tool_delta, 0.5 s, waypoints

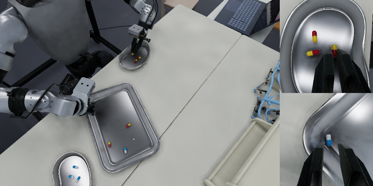R -180 531 221, 14 89 42, 94 1 -33, 19. L -25 538 488, -36 71 -61, -87 -1 50, 7. Camera 563, 0 89 45, 100 -1 0

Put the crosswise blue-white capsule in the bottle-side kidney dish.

R495502518502499494501 L494501505500499500497
